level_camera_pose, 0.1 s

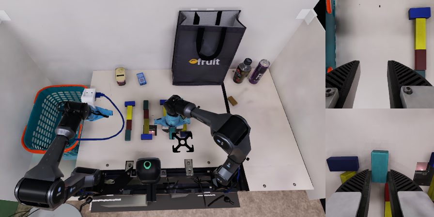R 60 895 383, 2 100 -1, -100 2 -3, 26. L -280 793 412, 0 91 41, 100 0 2, 37. Camera 931, 1 87 49, 100 -2 0
R515724346502600499400502497026 L430698353500591541600500502037

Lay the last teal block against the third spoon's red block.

R514722346500600500400500497000 L430698353500591541600500502039
